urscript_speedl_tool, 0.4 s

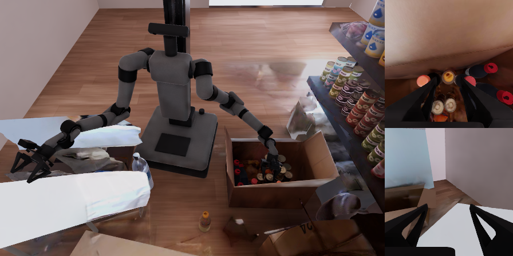R -638 749 449, -45 11 -88, -89 0 46, 89. L 410 1087 634, -15 74 -65, -98 -1 22, 51. Base. Camera 1347, 0 74 68, 100 0 0

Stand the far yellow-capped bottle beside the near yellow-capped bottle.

speedl(in_tool([0.000, 0.000, 0.000, 0.00, 0.00, 0.00]), a=5) # right
rq_move(2) # right
speedl(in_tool([-0.065, 0.000, 0.107, 0.00, 0.01, -0.01]), a=5) # left
rq_move(113) # left
set_base([0.000, 0.000, 0.000])
